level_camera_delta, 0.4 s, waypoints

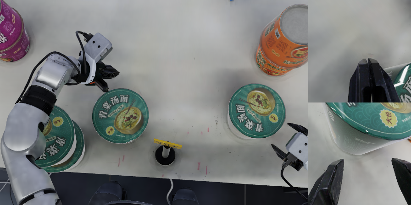R 317 918 166, -47 61 63, 59 -32 75, 59. L -98 888 323, 63 74 23, 64 -33 -69, 0. Camera 993, 0 96 27, 100 0 0

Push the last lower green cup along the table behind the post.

R500498502501500500499 L500500500500500499500
